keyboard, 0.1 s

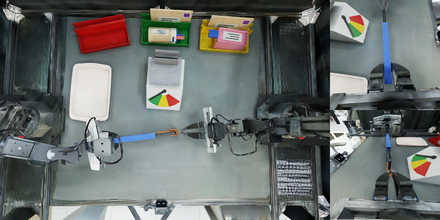R 78 648 -30, -94 34 -10, -11 0 99, 0. L -150 645 -59, 64 76 7, 11 -1 -99, 17. Camera 705, 2 100 7, 100 -2 0

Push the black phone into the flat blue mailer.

R> a6 f1 s1 L> x17
